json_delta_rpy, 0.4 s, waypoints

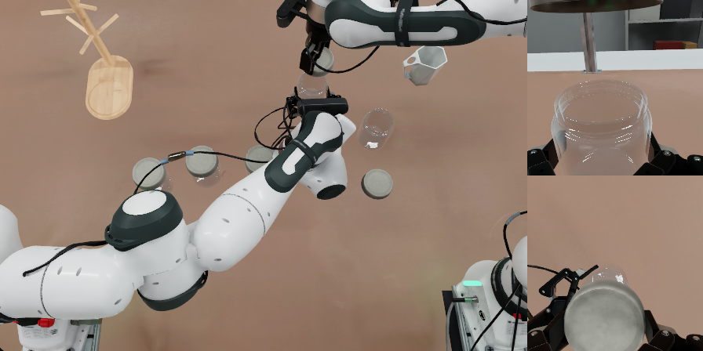R 540 -110 194, 1 0 -100, 85 -53 1, 82. L 541 -107 65, 96 5 -26, 4 -100 -3, 85. Camera -91 17 1042, 36 1 -93, -1 -100 -1

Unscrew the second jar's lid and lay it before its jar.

{"right": {"position": {"x": -2.9, "y": -3.0, "z": 9.2}, "rotation": {"roll": 0.3, "pitch": 0.9, "yaw": 0.7}, "grip": 0.47}, "left": {"position": {"x": 3.2, "y": -3.2, "z": -17.0}, "rotation": {"roll": -2.0, "pitch": -0.1, "yaw": 0.8}, "grip": 0.50}}
